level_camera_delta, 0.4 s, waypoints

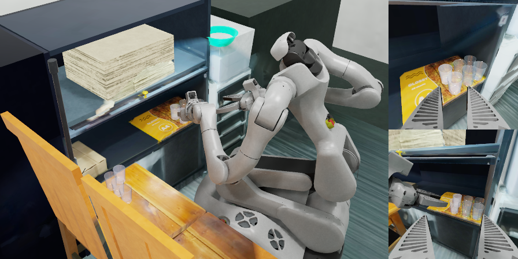R 127 1089 1799, -86 38 33, 36 1 93, 119. L -40 1138 1802, -21 53 82, 97 0 24, 57. Camera 1256, 0 56 83, 100 0 0

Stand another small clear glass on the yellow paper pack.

R500500500500500500499 L508490480499500499499
